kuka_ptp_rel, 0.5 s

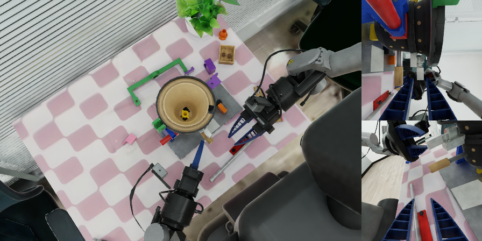R joints -41 -55 88 -77 4 -48 -34, 223 -55 64, -7 94 -32, 93 -5 -37, 29. L joints 20 24 -15 -95 130 52 128, 258 53 134, 54 -84 0, -1 0 100, 23. Camera 153 208 1120, 20 -15 -97, -59 -81 0

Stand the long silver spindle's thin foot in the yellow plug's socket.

R: PTP_REL {A1 1.53, A2 -2.49, A3 0.29, A4 -13.30, A5 14.64, A6 18.06, A7 -11.07}
R: GRIP(30.1)
L: GRIP(22.1)
